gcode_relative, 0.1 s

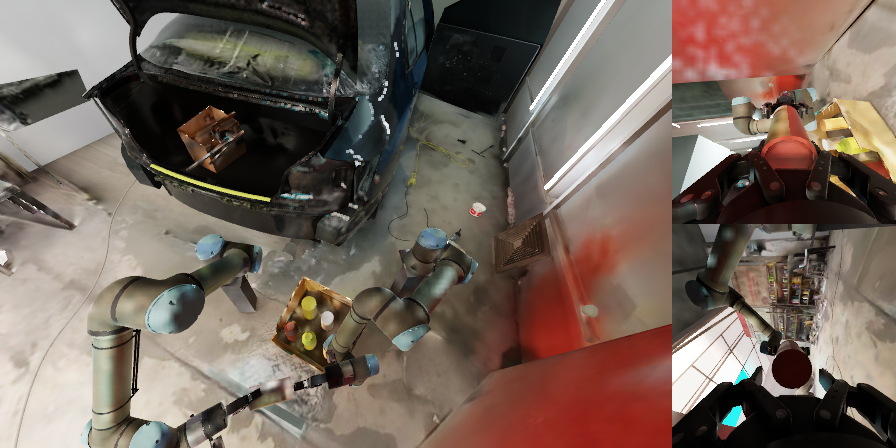R -490 131 485, -19 97 16, 5 17 -98, 87. L -497 248 499, 43 -90 -11, 5 14 -99, 70. Camera -578 33 1508, 63 -8 -77, -7 -100 4

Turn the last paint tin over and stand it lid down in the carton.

T1 G91 G1 X0.1 Y1.6 Z0.5 A0.1 B-0.2 C0.0 S87.6
T2 G91 G1 X0.0 Y0.0 Z0.0 A0.0 B0.0 C0.0 S30.2
